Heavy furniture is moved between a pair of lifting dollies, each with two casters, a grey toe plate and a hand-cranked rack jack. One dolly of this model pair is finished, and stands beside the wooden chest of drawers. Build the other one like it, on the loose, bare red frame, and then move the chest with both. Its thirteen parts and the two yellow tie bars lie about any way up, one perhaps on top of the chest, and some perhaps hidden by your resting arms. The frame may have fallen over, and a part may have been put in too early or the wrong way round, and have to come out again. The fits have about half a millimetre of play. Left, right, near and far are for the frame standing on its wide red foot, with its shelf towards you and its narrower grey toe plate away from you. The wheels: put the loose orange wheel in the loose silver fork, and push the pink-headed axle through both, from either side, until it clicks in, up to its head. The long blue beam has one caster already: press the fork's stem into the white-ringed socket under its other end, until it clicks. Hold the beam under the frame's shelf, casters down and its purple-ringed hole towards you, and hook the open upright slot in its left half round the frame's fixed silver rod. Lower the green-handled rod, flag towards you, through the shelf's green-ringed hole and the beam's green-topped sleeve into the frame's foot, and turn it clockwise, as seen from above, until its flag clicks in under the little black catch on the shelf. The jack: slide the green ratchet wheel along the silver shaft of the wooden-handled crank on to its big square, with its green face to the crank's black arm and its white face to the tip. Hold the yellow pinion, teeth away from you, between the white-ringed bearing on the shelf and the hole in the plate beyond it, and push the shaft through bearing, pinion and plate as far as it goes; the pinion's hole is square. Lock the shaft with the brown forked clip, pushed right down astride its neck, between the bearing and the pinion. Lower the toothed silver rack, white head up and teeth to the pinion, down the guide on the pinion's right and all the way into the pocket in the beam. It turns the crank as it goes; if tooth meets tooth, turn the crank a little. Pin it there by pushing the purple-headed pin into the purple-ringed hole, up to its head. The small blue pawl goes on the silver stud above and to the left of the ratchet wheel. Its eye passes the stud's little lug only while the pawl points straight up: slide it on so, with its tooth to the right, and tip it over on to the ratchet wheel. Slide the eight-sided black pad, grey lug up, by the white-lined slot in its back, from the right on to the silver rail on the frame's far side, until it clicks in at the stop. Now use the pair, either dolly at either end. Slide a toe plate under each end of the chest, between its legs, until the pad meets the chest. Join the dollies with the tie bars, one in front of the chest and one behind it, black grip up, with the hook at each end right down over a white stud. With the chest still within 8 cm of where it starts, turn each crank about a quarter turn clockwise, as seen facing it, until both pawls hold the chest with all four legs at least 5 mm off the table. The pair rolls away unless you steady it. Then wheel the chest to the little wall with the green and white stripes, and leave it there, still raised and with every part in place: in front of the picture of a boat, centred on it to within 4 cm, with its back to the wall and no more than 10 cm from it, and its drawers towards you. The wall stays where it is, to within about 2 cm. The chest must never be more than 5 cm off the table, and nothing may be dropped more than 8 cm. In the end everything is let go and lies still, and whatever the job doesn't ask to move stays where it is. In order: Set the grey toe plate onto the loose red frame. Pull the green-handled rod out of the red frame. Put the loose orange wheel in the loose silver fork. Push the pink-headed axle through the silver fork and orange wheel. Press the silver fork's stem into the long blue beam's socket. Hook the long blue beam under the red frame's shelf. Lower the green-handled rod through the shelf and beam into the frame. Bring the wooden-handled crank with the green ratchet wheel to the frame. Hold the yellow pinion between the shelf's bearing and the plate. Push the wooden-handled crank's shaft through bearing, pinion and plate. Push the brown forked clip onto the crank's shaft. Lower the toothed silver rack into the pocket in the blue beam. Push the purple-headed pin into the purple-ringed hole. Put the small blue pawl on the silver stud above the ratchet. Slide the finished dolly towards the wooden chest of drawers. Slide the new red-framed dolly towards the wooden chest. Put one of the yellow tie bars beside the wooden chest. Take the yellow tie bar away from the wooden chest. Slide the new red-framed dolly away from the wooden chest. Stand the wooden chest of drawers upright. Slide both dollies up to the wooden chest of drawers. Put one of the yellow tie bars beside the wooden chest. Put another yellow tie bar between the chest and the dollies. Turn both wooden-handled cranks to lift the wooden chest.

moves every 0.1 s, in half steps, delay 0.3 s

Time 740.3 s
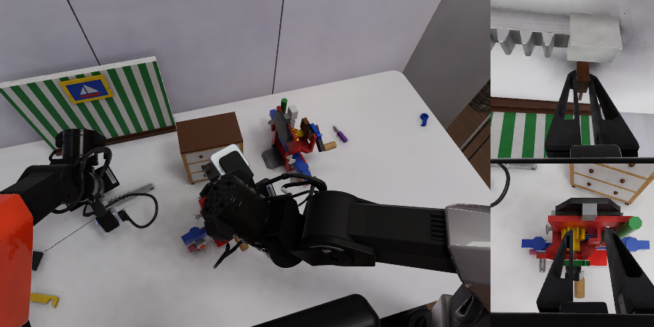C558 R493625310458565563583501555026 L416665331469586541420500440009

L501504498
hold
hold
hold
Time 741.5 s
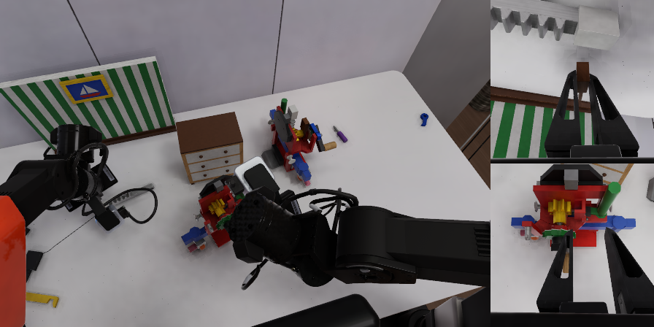C558 R505624303459565563584499555026 L419661329475589539425508435009

R564484460 L525470493512486481491
R564486459 L529468494513486479491
R562486460 L529468494512488481491
R538490476 L536462490513486477491
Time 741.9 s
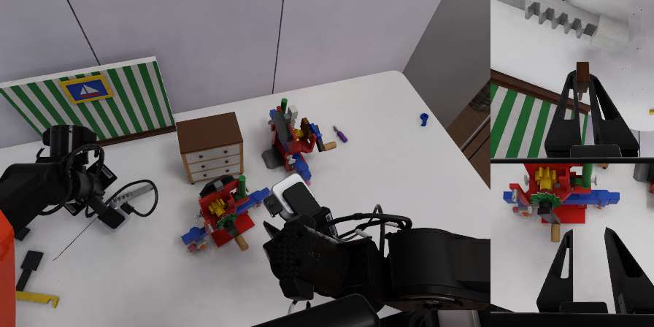C558 R516622295459565564584499555026 L423658327483589542435522428009

R515496492 L545456490515482471491
R504500501 L554448487516482467491
R502504501 L556444485516484467491
R502504501 L560440482514486467491
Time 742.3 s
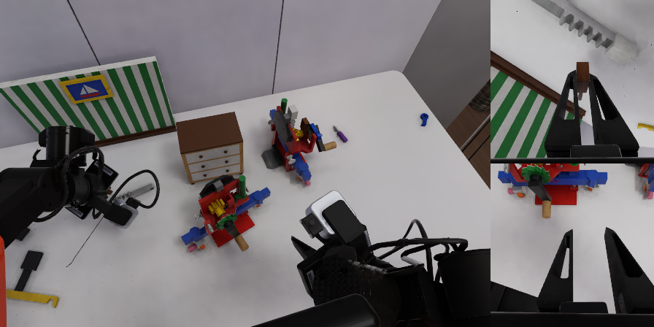C558 R524619290458565563583500555026 L430654325494589546449537422009

R502504501 L561440483514486467491
L541454489510492480491
L539456487508492479491
L549452481508488473491
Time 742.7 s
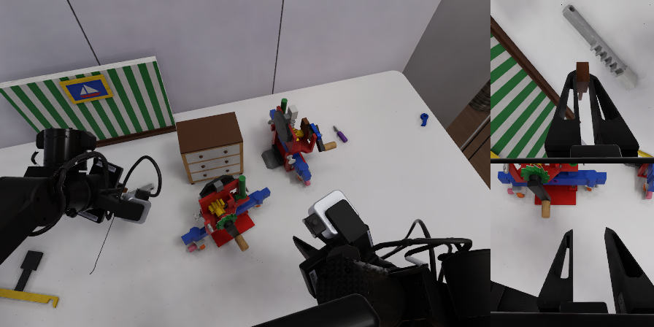C558 R524620290458565563583500555026 L442645322509585552470552420009

L544456484509494478491
L545452482507494477491
L552450480506490473491
L547454481507494477491
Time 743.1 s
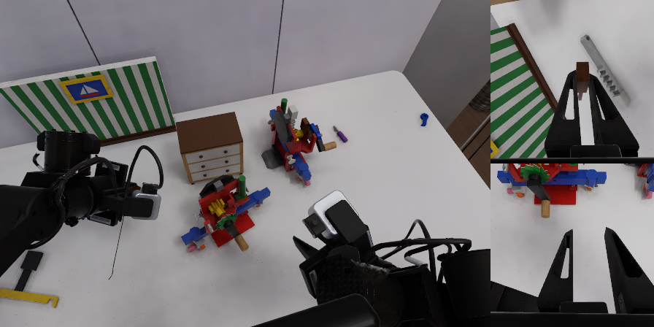C558 R524620290458565563583500555026 L450639319519582555482558420009

L546452478505496475491
L551450475503492470491
L544456480505494476491
L544456478503496476491
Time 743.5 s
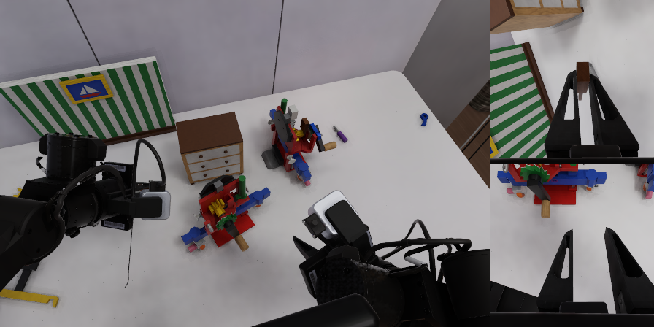C558 R524620290458565563583500555026 L459633315529577556498559419009

L552454474499494468491
L542462479500496477491
L540460478501496475491
L549460475497492468491
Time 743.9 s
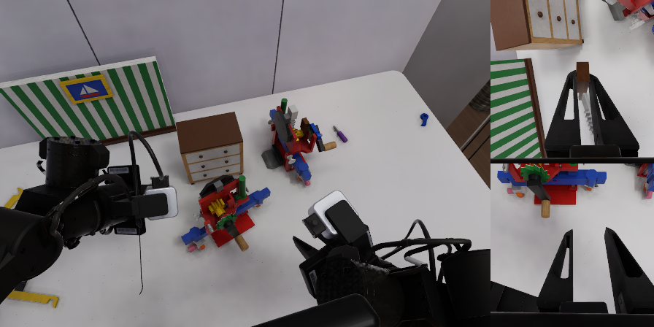C558 R524620290458565563583500555026 L469626311541572556514556418009

L556458473494494463491
L554460474492494462491
L545468482487492465491
L544476484487492467491
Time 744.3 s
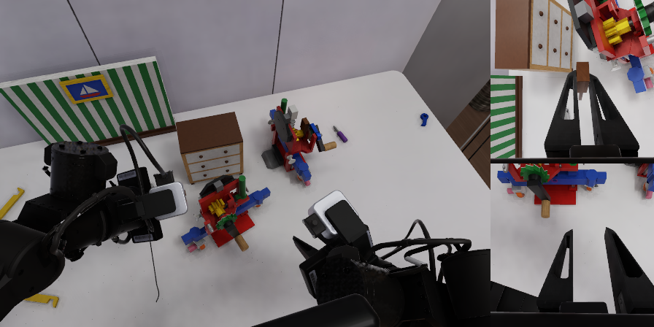C558 R524620290458565563583500555026 L478621306552565555529547417009

L540486493485492466491
L538496497482492468491
L529506509479490471491
L523512513479490473491
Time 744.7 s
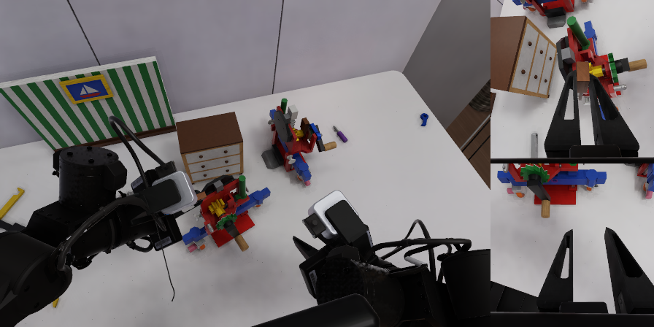C558 R524620290458565563583500555026 L487617303564557551544528415009

L513512512486494483491
L507514506494496492491
L503510505498496493491
L501510504500498494491
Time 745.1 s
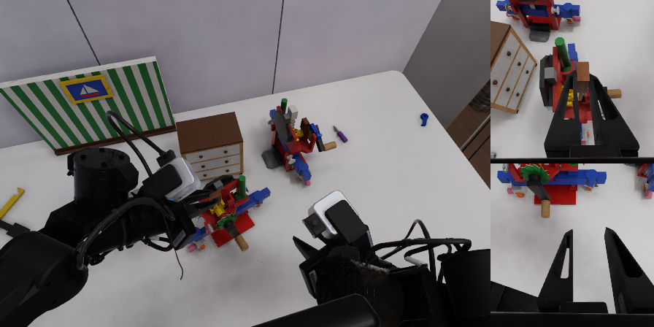C558 R524620290458565563583500555026 L492619304571553547552507415009

L501508504499498496491
L501510504497496495491
L501510504497498495491
L501508504499498496491
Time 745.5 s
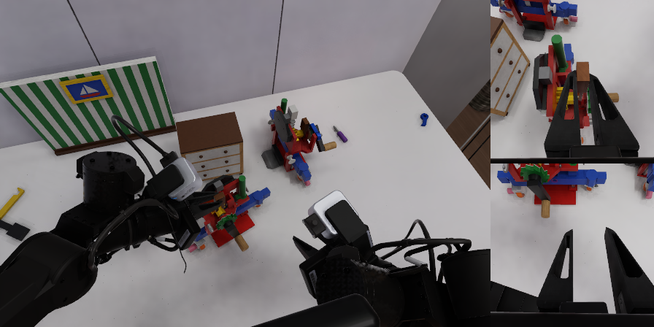C558 R524620290458565563583500555026 L492622305572551547553503416009

L499504504
L499498502
L499494502
L499492502
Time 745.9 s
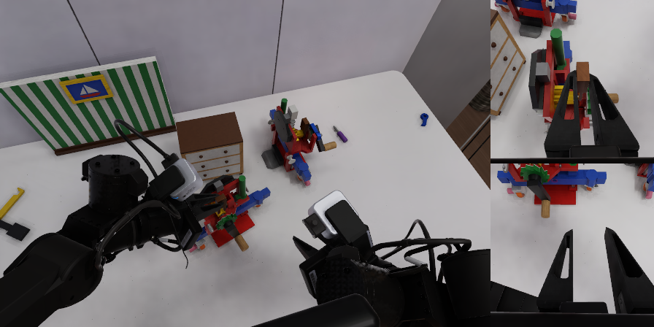C558 R524620290458565563583500555026 L493625305572551547554499416009

L499492502
L499492502
L499494502
L500496500
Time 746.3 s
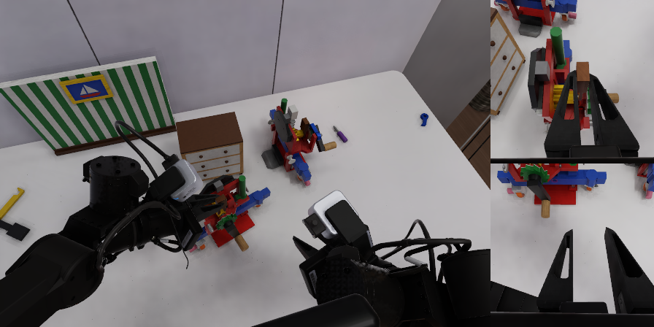C558 R524620290458565563583500555026 L493625305572551547554500416009

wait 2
L498500499502500499491
hold
L498506499
L498510499
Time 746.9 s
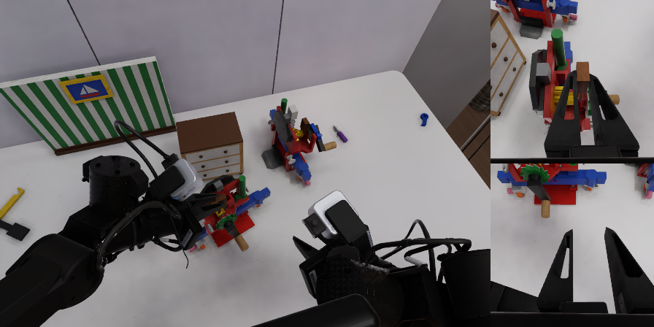C558 R524620290458565563583500555026 L493624306573550547555500416010

L498514499501500498491
L498512499
L500512500
L500514500
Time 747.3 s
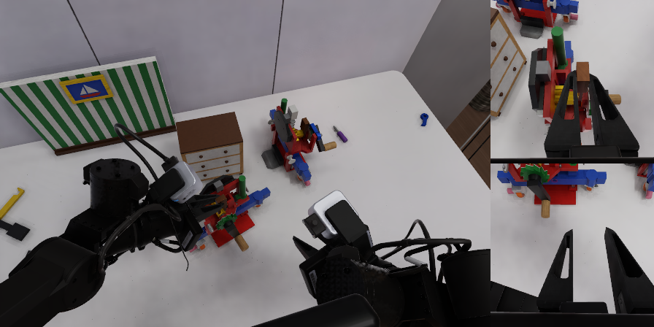C558 R524620290458565563583500555026 L493626306573550548555500416010

L500514500
L500516500
L500518500
L500518500
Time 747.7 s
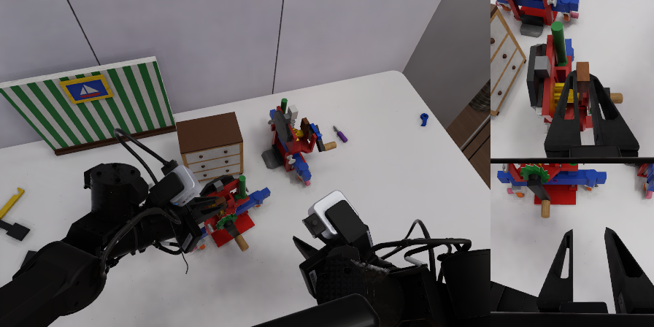C558 R524620290458565563583500555026 L493627306573549548555501416010

L500516500
L500518500
L500516500
L500518500
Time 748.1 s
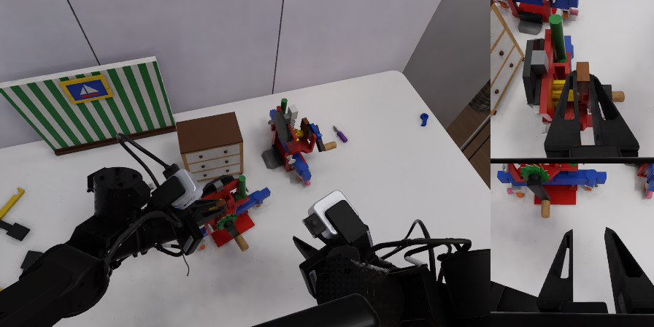C558 R524620290458565563583500555026 L493630306573549548555500416010

L500518500
L498518499
L498512499
L498506499
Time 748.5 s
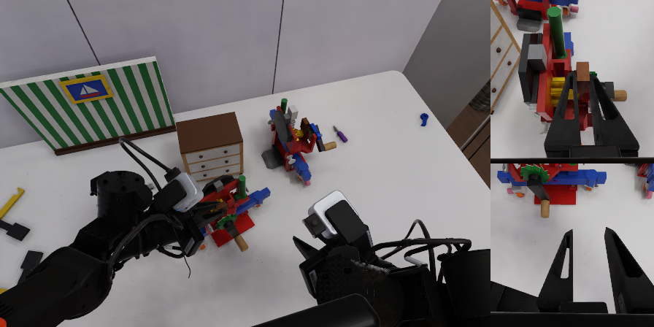C558 R524620290458565563583500555026 L493633306573549548555501416010

L500504500
L500504500
L500504500
hold
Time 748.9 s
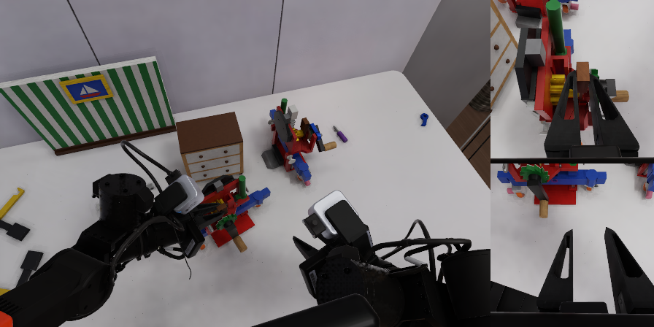C558 R524620290458565563583500555026 L493634306573549548555500416010

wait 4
L498500499500502500514
L500500500500500500514
L500500500500500500512
hold
hold
hold
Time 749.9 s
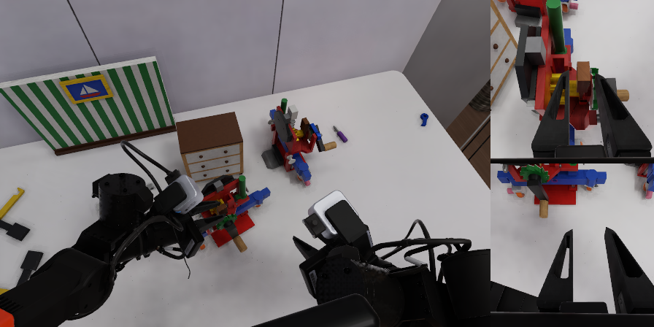C558 R524620290458565563583500555026 L493634306573549548555500416022

hold
L486490492
L474480482
L454468472
L446456465502498499500
L461468476
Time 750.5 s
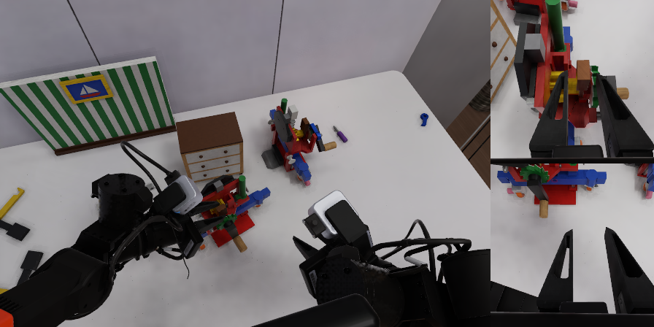C558 R524620290458565563583500555026 L491634304573550547554499416023

L471486493492486491517
L470502504481474486517
L462512508477470485511
L466512509479470486500
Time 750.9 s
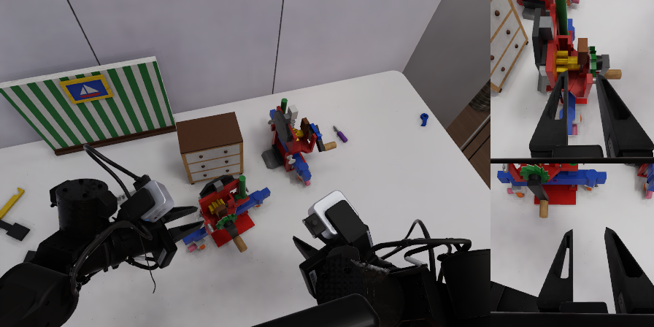C558 R524620290458565563583500555026 L483628300573548549557497418029

L466510511479470486500
L466512509477472485500
L466514511477472485500
L467516511477472487500
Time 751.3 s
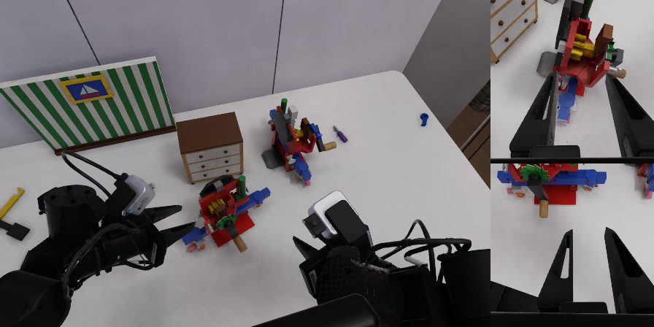C558 R524620290458565563583500555026 L477632302567550555571476434040

L468516509475472486500
L466516509475470484500
L466514511477470485500
L466514511477472485500
